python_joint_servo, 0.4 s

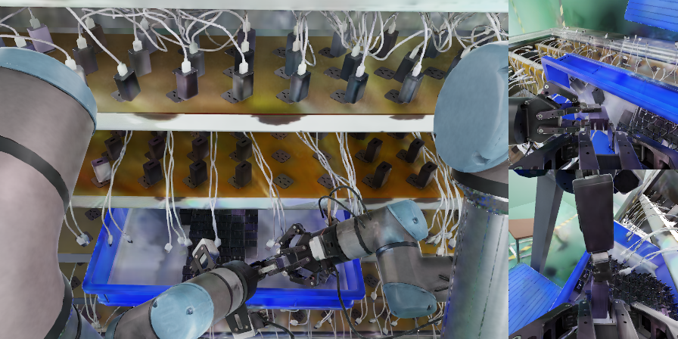R joints 92 -64 148 -185 -41 70, 352 -54 -84, 11 76 -64, 85 26 45, 25. L joints 4 -61 146 -210 -52 -84, 329 -24 -53, 65 -42 -63, 1 84 -55, 28. Camera -110 6 661, 71 -2 -70, -1 -100 1
right.servo_j([1.608, -1.114, 2.575, -3.237, -0.708, 1.222])
right.gripper.move(0.025)
left.servo_j([0.073, -1.071, 2.542, -3.674, -0.913, -1.470])
left.gripper.move(0.028)

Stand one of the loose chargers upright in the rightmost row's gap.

right.gripper.move(0.000)
left.servo_j([0.081, -1.049, 2.532, -3.694, -0.912, -1.458])
left.gripper.move(0.000)
